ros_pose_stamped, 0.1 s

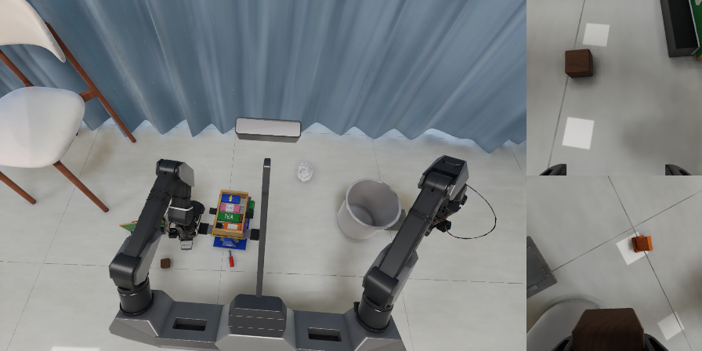R 250 -586 274, -9 17 -98, -88 44 16, 37. L 188 309 126, -6 21 -97, 99 16 -3, 65. Camera -122 -13 1284, 49 1 -87, 6 -100 2
right_pose: {position: {x: 0.2503, y: -0.5862, z: 0.2742}, orientation: {x: -0.520, y: 0.849, z: 0.096, w: 0.005}}
right_gripper: {position: 0.0370}
left_pose: {position: {x: 0.1878, y: 0.3094, z: 0.1257}, orientation: {x: -0.644, y: -0.757, z: -0.062, w: 0.093}}
left_gripper: {position: 0.0646}

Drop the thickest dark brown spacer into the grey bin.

right_pose: {position: {x: 0.2704, y: -0.5675, z: 0.2918}, orientation: {x: -0.524, y: 0.846, z: 0.102, w: 0.012}}
right_gripper: {position: 0.0000}
left_pose: {position: {x: 0.1756, y: 0.3236, z: 0.1159}, orientation: {x: -0.630, y: -0.761, z: -0.086, w: 0.130}}
left_gripper: {position: 0.0654}
